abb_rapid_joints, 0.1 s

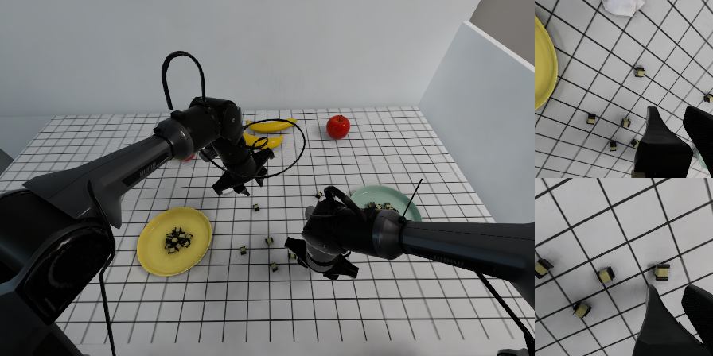R joints 52 102 -60 -8 51 83, 214 -63 43, 13 -5 -99, -44 -90 -1, 30. L joints -29 109 -92 -6 67 -59, 368 81 130, 15 -17 -97, 54 -81 22, 30. Camera 28 33 583, 63 2 -78, 0 -100 -3
T_ROB_R: MoveAbsJ [52.3,102.1,-60.2,-8.2,51.4,83.4], vmax, fine, tool0;
T_ROB_R: g_MoveTo 29.6;
T_ROB_L: MoveAbsJ [-29.0,109.2,-92.0,-6.2,66.7,-59.3], vmax, fine, tool0;
T_ROB_L: g_MoveTo 30.0;

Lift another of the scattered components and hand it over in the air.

T_ROB_R: MoveAbsJ [52.3,102.1,-60.2,-8.1,51.4,83.4], vmax, fine, tool0;
T_ROB_R: g_MoveTo 30.1;
T_ROB_L: MoveAbsJ [-20.8,97.5,-80.2,-11.6,64.7,-77.9], vmax, fine, tool0;
T_ROB_L: g_MoveTo 30.5;
